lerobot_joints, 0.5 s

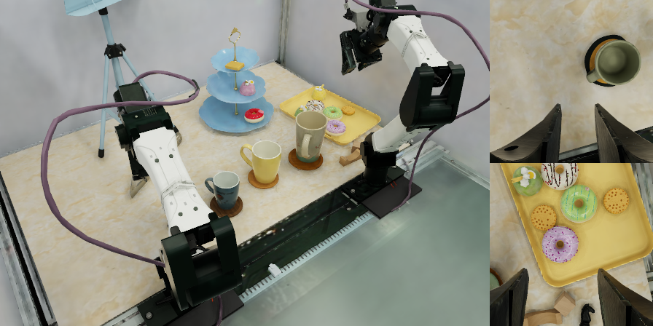R joints -31 54 66 -57 -12 -12, 228 -406 244, 68 -18 -71, -25 -97 0, 52. L joints -10 46 59 -65 5 7, 189 265 207, 59 -20 -78, -31 -95 0, 25. Camera -439 467 797, 61 -44 -66, -59 -81 0
{"right_j1.pos": -30.8, "right_j2.pos": 54.1, "right_j3.pos": 65.8, "right_j4.pos": -57.2, "right_j5.pos": -11.6, "right_j6.pos": -11.5, "right_grip.pos": 58, "left_j1.pos": -9.7, "left_j2.pos": 45.9, "left_j3.pos": 59.2, "left_j4.pos": -65.1, "left_j5.pos": 5.4, "left_j6.pos": 6.6, "left_grip.pos": 28}

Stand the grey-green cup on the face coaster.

{"right_j1.pos": -30.8, "right_j2.pos": 54.1, "right_j3.pos": 65.8, "right_j4.pos": -57.2, "right_j5.pos": -11.6, "right_j6.pos": -11.5, "right_grip.pos": 58, "left_j1.pos": -5.8, "left_j2.pos": 46.0, "left_j3.pos": 62.9, "left_j4.pos": -67.3, "left_j5.pos": 6.2, "left_j6.pos": 7.5, "left_grip.pos": 29}
